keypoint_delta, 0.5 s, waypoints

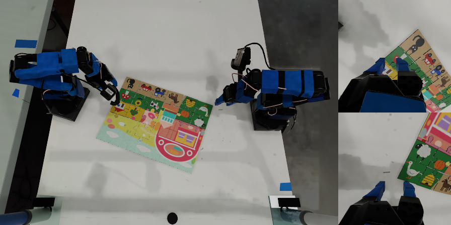R 175 578 262, -20 98 4, -98 -20 -7, 29. L -176 579 324, 20 98 5, 85 -20 50, 17. Camera 636, 1 93 37, 100 -1 0

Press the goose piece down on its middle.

done
